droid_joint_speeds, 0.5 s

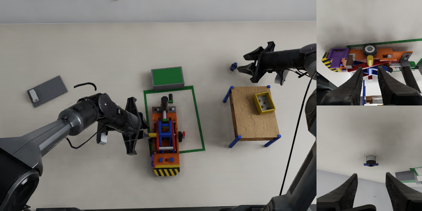R joints -18 135 -97 53 59 72, 508 -312 58, 38 60 -71, -86 52 -2, 50. L joints -30 104 -55 -44 40 -89, 256 37 86, 1 -49 -87, 100 1 1, 27. Camera 3 3 850, 41 -1 -91, -2 -100 0

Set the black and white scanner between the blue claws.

[0.00, 0.00, 0.00, 0.00, 0.00, 0.00, 0.49, 0.00, 0.00, 0.00, 0.00, 0.00, 0.00, 0.73]
